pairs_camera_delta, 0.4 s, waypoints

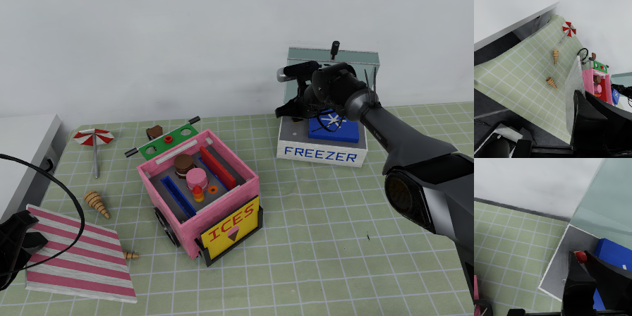R 153 -111 775, -12 13 98, 96 -23 15, 21. L -279 117 421, 7 -5 100, 65 -75 -8, 5. Camera 606, -5 -66 -75

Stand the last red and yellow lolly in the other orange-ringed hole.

R: position x=-1 y=-3 z=-3 rotation rx=+0.4 ry=+0.0 rz=+0.0 grip=-7 | L: position x=+0 y=+0 z=+0 grip=-5
